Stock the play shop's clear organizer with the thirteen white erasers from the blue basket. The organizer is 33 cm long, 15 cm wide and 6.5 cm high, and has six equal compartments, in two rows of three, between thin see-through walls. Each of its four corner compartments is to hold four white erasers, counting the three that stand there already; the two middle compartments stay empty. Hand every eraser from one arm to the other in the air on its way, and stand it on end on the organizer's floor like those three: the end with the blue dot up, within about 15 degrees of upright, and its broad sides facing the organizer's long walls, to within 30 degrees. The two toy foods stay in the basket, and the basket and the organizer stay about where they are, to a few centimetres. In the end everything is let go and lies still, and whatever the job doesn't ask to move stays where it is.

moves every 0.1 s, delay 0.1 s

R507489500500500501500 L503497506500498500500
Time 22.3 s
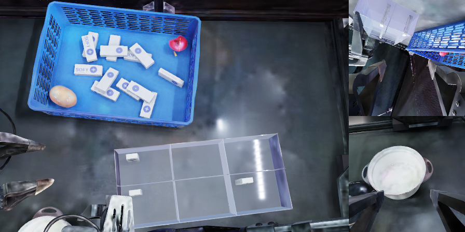C575 R464659233425566501493494400062 L453647265587543524461532586063

R514479500500500502500 L507494512500496500500
R531464502 L512495521500493502500
R544451504499500504500 L516495527501492503500
R557449514495505503486 L521497537502492507473
R565451523492510502486 L524497544503491511473
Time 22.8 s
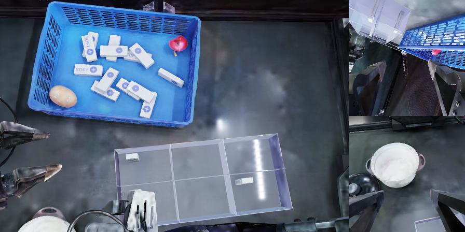C575 R478648235425566501492493401057 L457647274582548531451530582052

R570457532485520500491 L527498552503494514484
R571463538479528498500 L529498553501496515500
R568471542472537496500 L530496556500500513500
R564477545467543494500 L527497553500503511500
R541488530477529496500 L521495537499504505500
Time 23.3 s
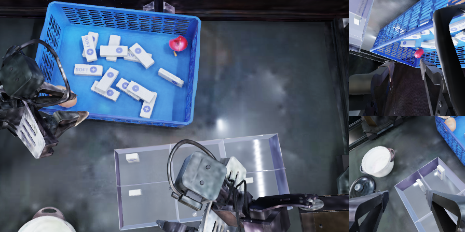C575 R507632252431571512449464422049 L467649296567565535443514581037

R534490530476530496500 L523493538497505500500
R534489533470536496500 L528493544497507498500
R537489542464545494500 L530492554498509495500
R535490545463547494500 L530492556499510492500
R530495543463547493500 L530491554501510489500
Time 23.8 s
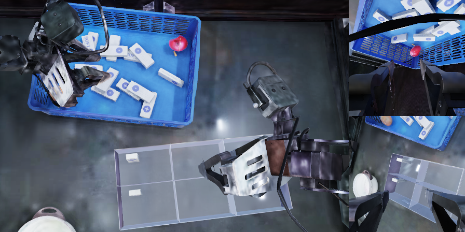C575 R524629268446583513416448485049 L477650316571567524455516588037

R527498542463547493500 L530489552503508488500
R523500542462546493500 L526483548505505488500
R521500543461546494500 L522477544507502489500
R519499545460545495500 L517477533506501492500
R517500545459544496500 L512481523504500494500
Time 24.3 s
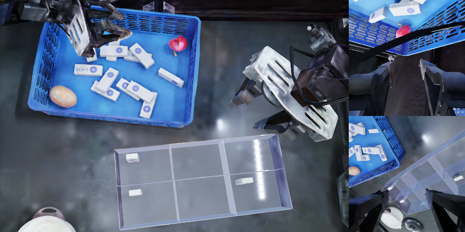C575 R535629285460591498428469563049 L485649334579557522463516591037

R515501548456543497500 L510491504501502497500
R512501550455542499500 L509500490500504499500
R508500557454538501500 L507497490500503499500
R504500562453535503500 L506493492
R498497565463526505500 L505491494
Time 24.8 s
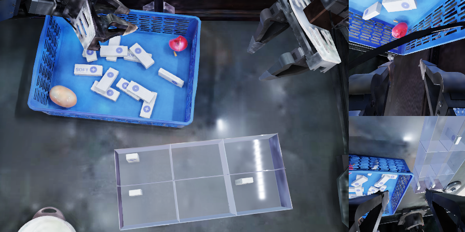C575 R541631310451579464489536593049 L487650336580556521464517592037

R494492566474518507500 L504490496
R489492550487509507500 L503490497
R488495534495504505500 L503490497
R488501512497500502500 L503491498
R489506496495498500500 L503491498
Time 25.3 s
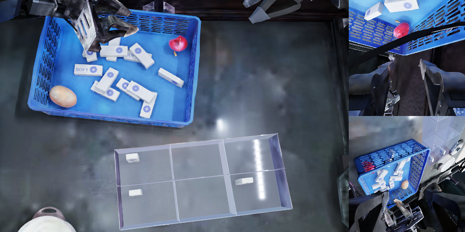C575 R538630330440567457501555584049 L487650335580556520465517592037

R491504492496498500500 L502491499
R493501493497498500500 L501493499
R495499496 L500496501
R497499497
R497498498
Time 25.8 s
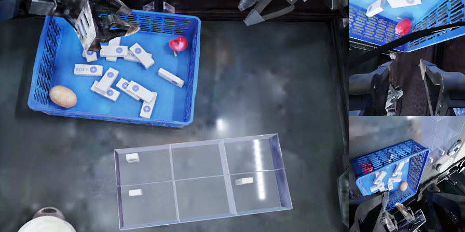C575 R537632328441566454500557582049 L488648335581555520466517592037

R496497498
R497498498
R497498499
hold
hold
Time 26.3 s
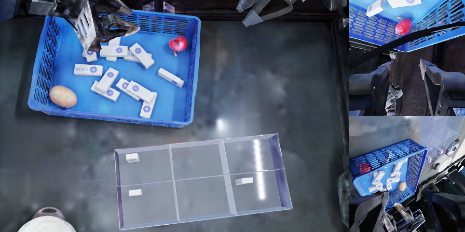C575 R536632328441565453499558581049 L488648335581555520466517592037

hold
hold
L505498498502504500500
L510497496503507501500
L517502488504517504500
L523510481505526508500
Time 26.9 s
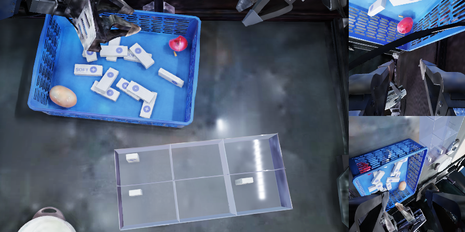C575 R536631328441565453499558581049 L490647334582555517471514595037

L527520473507536516500
L529526469509542523500
L529531468512543531500
L527536470515540535500
L521541478516532534500
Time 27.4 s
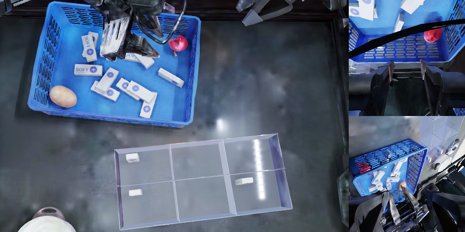C575 R536631328441565453499558581049 L501655322561577483525502597037

L515544485517524531500
L506545494511513520500
L499543499505505510500
L497533505502499503500
L497525506
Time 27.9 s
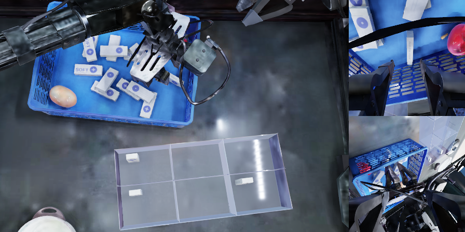C575 R536631328441565453499558581049 L506671315527595483551501586037

L497519504
L497514503
L497510503
L497508503
L497507503
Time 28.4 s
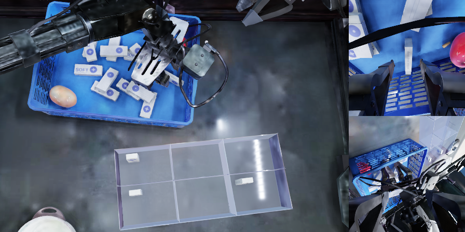C575 R536631328441565453499558581049 L506676316527595484551500586037

L497507503
L497505502
L498503502
L499501502
hold
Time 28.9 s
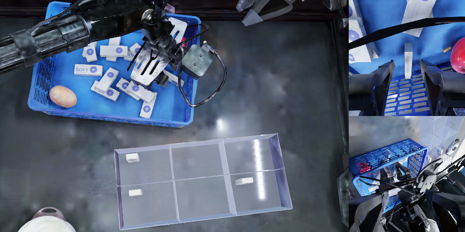C575 R536631328441565453499558581049 L505678316526595484550501587037

hold
hold
hold
L500500499500500500463
L501499500500500500463
L501499500500500500477
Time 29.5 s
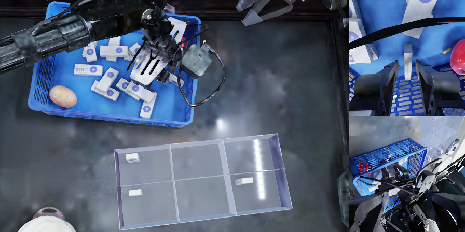C575 R536631328441565453499558581049 L505678316526595484550501587016

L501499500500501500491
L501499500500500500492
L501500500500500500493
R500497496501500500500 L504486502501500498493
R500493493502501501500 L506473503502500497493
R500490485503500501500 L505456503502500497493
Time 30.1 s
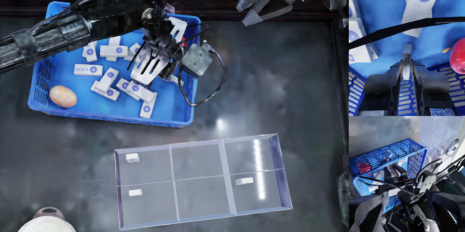C575 R536631327441566453500558581049 L506677316526595484550501586008

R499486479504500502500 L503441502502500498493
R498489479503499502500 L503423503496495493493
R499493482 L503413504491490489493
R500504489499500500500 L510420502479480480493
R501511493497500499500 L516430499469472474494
